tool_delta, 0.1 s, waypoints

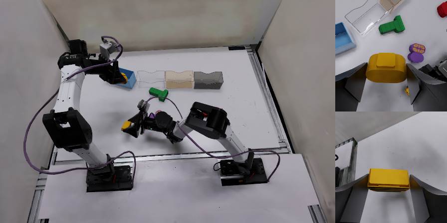R -210 846 395, -98 -2 20, 18 33 93, 63. L -232 681 562, 68 57 46, 67 -23 -70, 63. Camera 936, -2 88 48, 100 2 0

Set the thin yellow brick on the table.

R501502490484500495484 L527444514513501505485
